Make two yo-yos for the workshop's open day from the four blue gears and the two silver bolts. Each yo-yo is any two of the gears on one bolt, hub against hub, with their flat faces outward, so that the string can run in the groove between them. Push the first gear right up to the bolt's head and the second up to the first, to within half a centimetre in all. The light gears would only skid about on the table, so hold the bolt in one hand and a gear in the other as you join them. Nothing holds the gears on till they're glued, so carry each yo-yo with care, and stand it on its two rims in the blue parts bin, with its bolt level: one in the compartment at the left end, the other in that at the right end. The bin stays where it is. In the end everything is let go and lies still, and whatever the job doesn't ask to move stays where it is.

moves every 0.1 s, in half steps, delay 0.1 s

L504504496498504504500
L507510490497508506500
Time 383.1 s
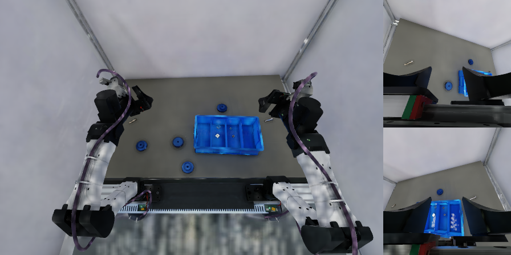C561 R576638360496523597596527498085 L437640365516537592592461500085

L521522478494520514500
L527532467492528524500
L540542455489538529500
L547544448489546532500
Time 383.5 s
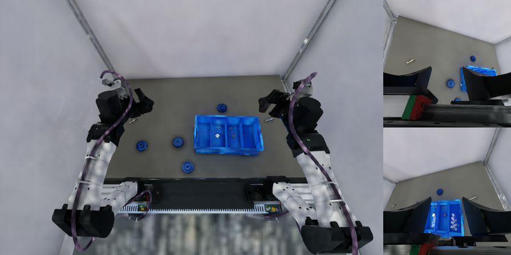C561 R576638360496523597596527498085 L438643363518542589594466497085

L550544445490550534500
L547548445489550535500
L549550444489550535500
L548550442489550535500
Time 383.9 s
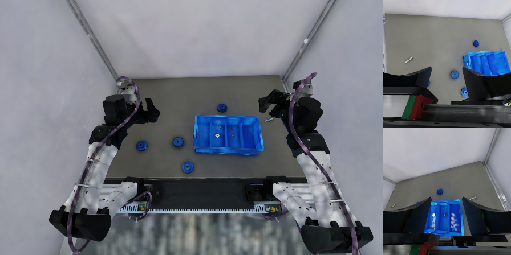C561 R576638360496523597596527498085 L445649357529551581595479479085

L545550442489550535500
L543548441487550533500
L542548442487550533500
L540550444486548535500
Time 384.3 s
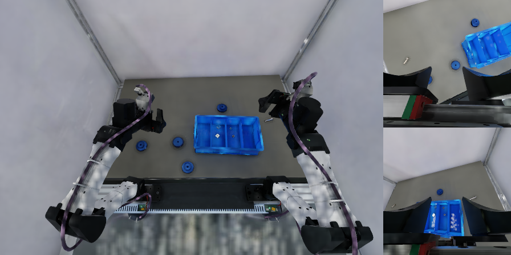C561 R576638360496523597596527498085 L453656350538561570591492459085

L539554445486548535500
L535556446486546538500
L530556447487544539500
L529556449487542539500
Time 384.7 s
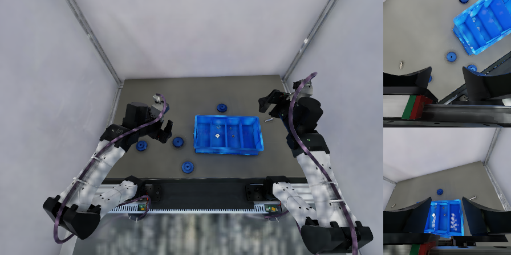C561 R576638360496523597596527498085 L461663343544571555578500438085

L527554450487542539500
L525554450489542538500
L523552451489542538500
L523550451490542536500
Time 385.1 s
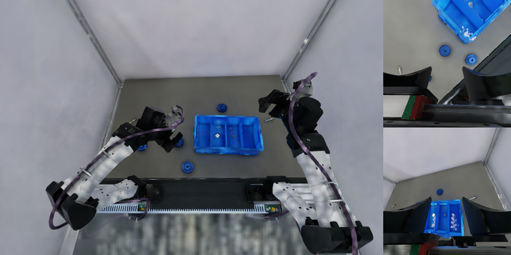C561 R576639360496523597596527498085 L469671335542581540562507422085

L523550451489542538500
L524548453489542538500
L524546453490542536500
L526542454489542535500
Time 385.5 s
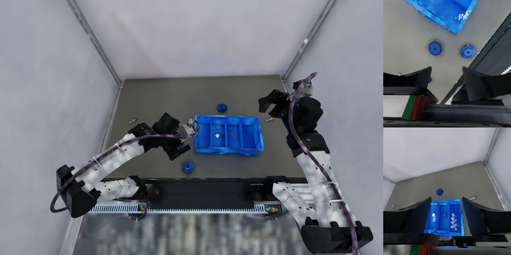C561 R576639360496523597596527498085 L475680327534590526542510410085

L529536457492542532500
L528532460492542532500
L533528462493542531500
L533526462493542531500
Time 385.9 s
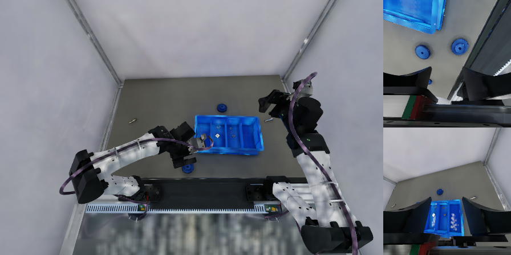C561 R576639360496523597596527498085 L481689319522597512520508402085

L533528462490542531500
L528526463492540529500
L519516474493532522500
L512512481495526518500
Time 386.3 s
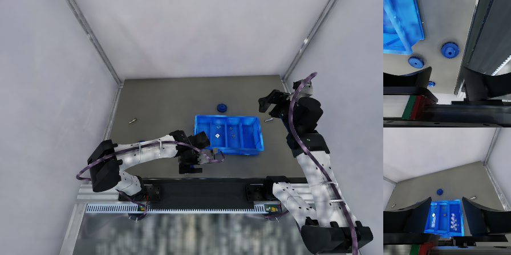C561 R576639360496523597596527498085 L487696312510599503500504400085

L508510488497520514500
L509512489498518513500
L508512488498516513500
L507508490498514510500
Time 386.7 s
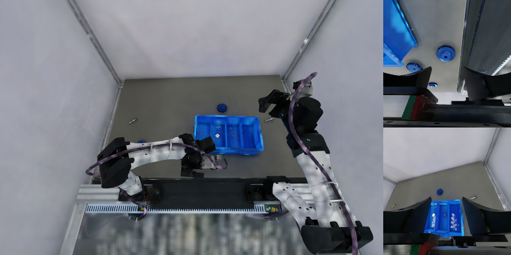C561 R576639360496523597596527498085 L489700310503600500491501400085

L507506496500512506500
L507504499500510503500
L508506500501508501500
L507510499500508503500
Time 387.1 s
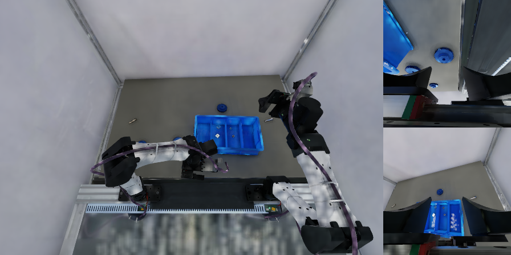C561 R576639360496523597596527498085 L489702309500600499488499401085

L506508497500508503500
L501506499501508504500
L500502497500506503500
L499500499500506503500
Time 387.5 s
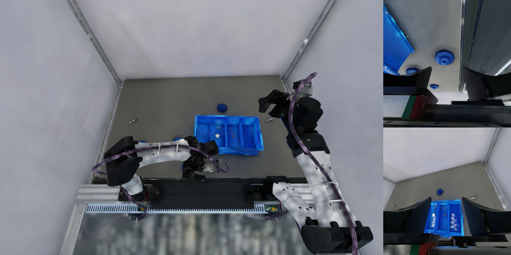C561 R576639360496523597596527498085 L490703309501600499487500401085

L497500497501506504500
L496500496500506506500
L494500497500504506500
L496498498
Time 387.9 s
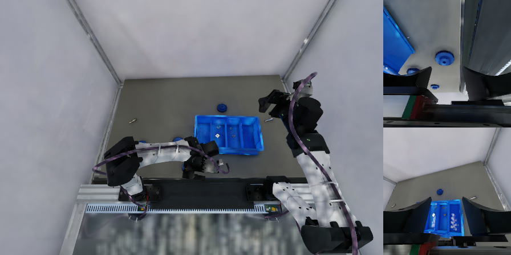C561 R576639360496523597596527498085 L491703308501600500485500401085

L496496501
L499494501
L500494500
L501496501
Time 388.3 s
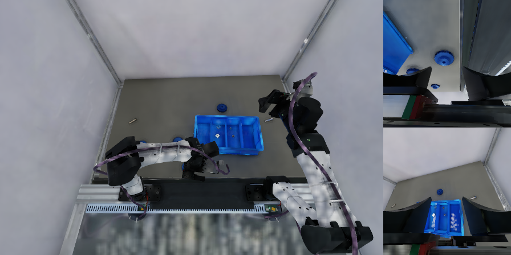C561 R576639360496523597596527498085 L490704308499600500484499401085

L503496500
hold
hold
hold
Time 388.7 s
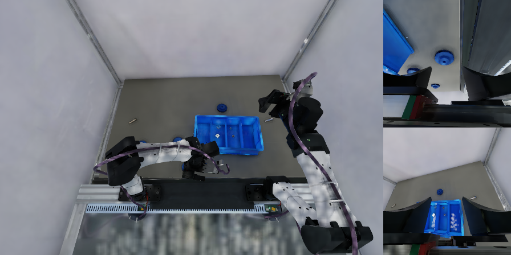C561 R576639360496523597596527498085 L490703308499600500484500401085

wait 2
L495508507
L492514515
L492526515
L488540514
L488552511
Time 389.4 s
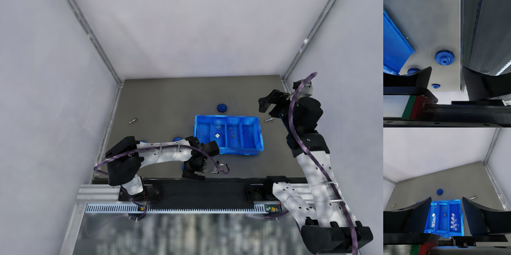C561 R576639360496523597596527498085 L491704309499600500483500401085

L488560508
L493554507
L495546507
L495532507
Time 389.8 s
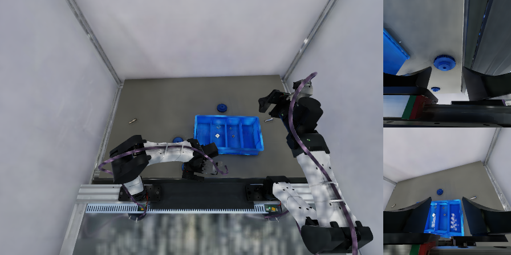C561 R576639360496523597596527498085 L490710309498600499483499401085

L495522507
L494516505
L491514505
R492504497497496503500 L488514505
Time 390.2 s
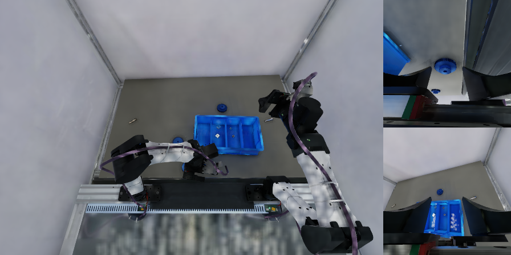C561 R576639360496523597596527498085 L491712310499600500483500401085

R483508491495492507500 L487514504
R463516480488484517500 L489512502
R442524469482476525500 L493508501
R427528459478468532500 L499504501500500500460
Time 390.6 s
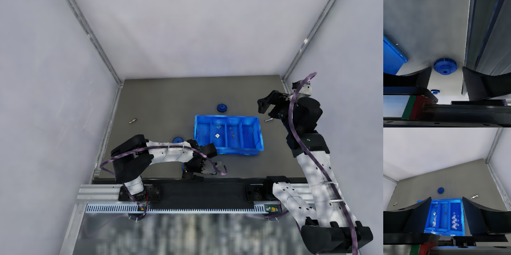C561 R574640359493526596596529499085 L489713310499600499484499401085

R415528453475462534500 L501500501500500497460
R410528450475460537500 L500500500500500500460
R407530447473458539500 L499500499500500500460
R404530447472458540500 L499500499500500500460
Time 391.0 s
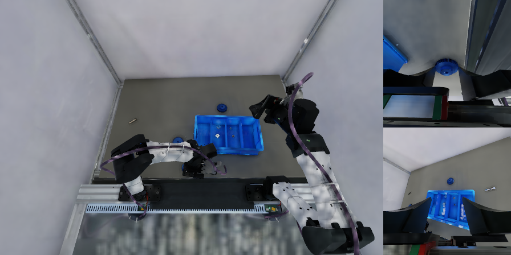C561 R564645354474534590590544509085 L489714310499600500484499401061

R405534444472458540500 L499500499500500500460
R406534443470458541500 L499484499
R407534444469460540500 L499468499
R409530446470460538500 L499438501499500493490
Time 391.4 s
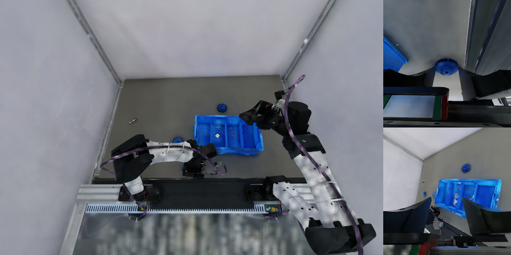C561 R552650347452539578578560518085 L489714310499600500484499401061

R409526448472460540500 L503408503499500484490
R433516463480470532500 L508412506501500483490
R435510468483470532500 L514418506500498470490
R431504466485468533500 L511436500494498462490
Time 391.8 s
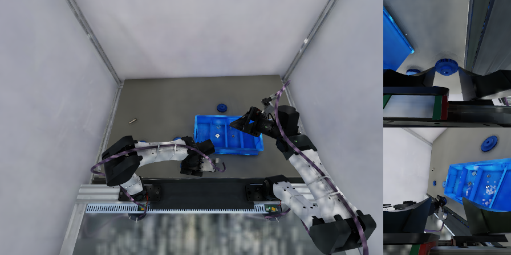C561 R541656340434541563564574518085 L488705312503600502484502401061

R418510459480462537500 L506444500492498453490
R413516453477460540500 L504444499491498446490
R414512454477460540500 L517446501492500439490
R414508454480462543500 L527448500491502435490
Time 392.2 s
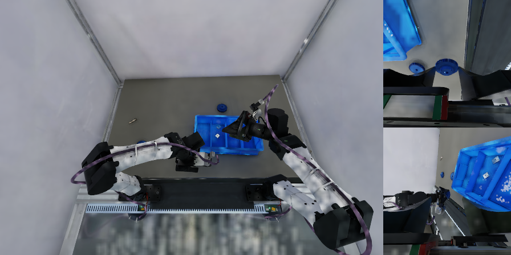C561 R530662334420537547549585517085 L486698313522598501489503401061

R415502456480462543500 L530450500493504433490
R417500454481462545500 L533446500494504432490
R418494456484462545500 L535442500496506430490
R418490456485462546500 L537438501494506429490
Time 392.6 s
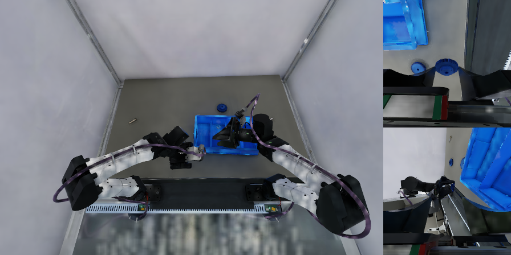C561 R518668327408529527532594509085 L484693315547589500494503400061

R422486457485462546500 L537436501496506428490
R425482457488464546500 L537434501496508428490
R443472465496472542500 L537430499497508426490
R459464470501478537500 L538426500499510425490
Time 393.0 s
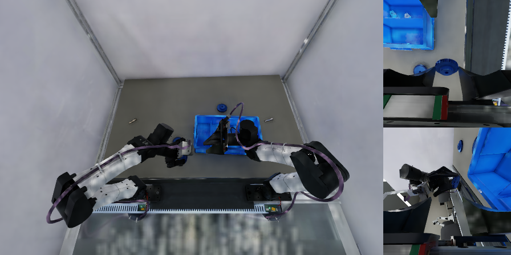C561 R506674321402516508516599497085 L484687316569572501500502400061

R478456479507486529500 L535422500501510425490
R489458485510490523500 L533420500501510425490
R495468488508494514500 L530416500501510425490
R499480490505494509500 L528414498501510425490
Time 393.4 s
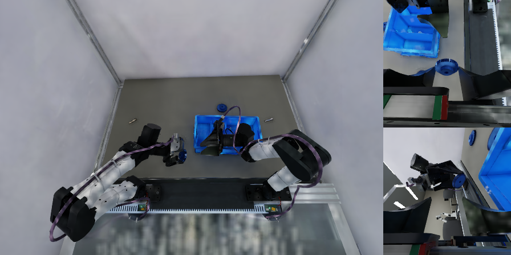C561 R502671320400504503504600498085 L485682318587550504504501400061

R499490490504494504500 L527410500501512425490
R499494490503494503500 L526408498503512427490
R497496491 L535410497505512438490
R497498494 L543416496509514451490
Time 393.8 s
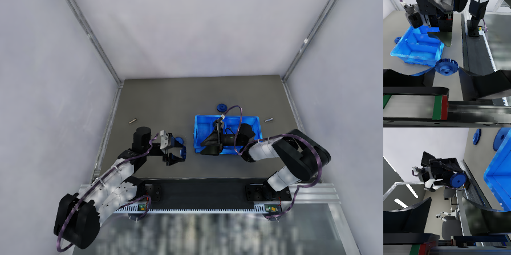C561 R502669319400502501502600499085 L486677320597522507508496400061

L545422496511514462490
L538432494512512469490
L533446491511510479490
L527452494512506483490
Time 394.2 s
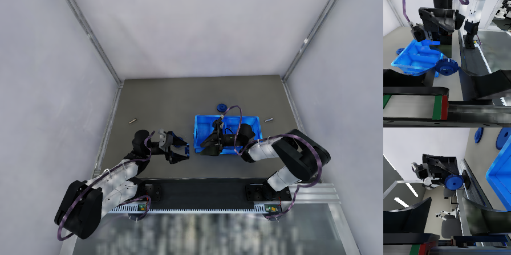C561 R502669318400501500501600500085 L491672321600507505505495400061

L527462497509504489490
L527470500506502492490
L527476502505502493490
L520476504505500493490
